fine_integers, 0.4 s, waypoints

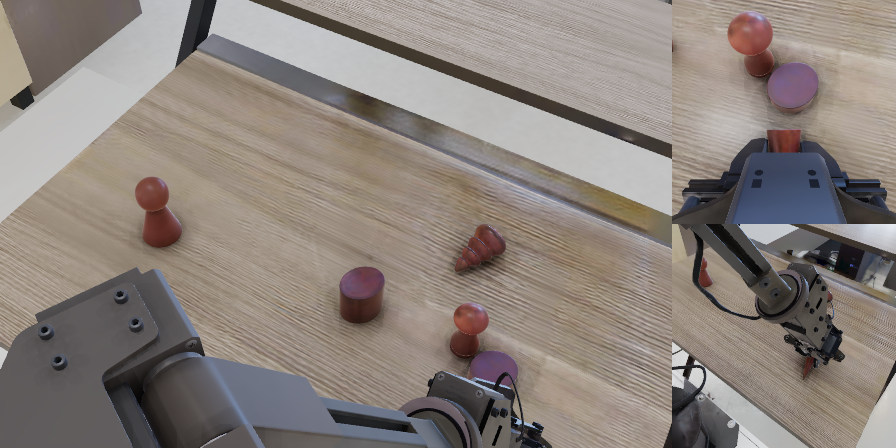R 248 -78 23, 50 13 -86, 21 -98 -2, 22. Camera -27 -108 585, 55 31 -78, 49 -87 0
24829,-7783,2298,-29415,-3122,-8091,2246

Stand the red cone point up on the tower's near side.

25105,-7825,5213,-29371,-3295,-8318,1589
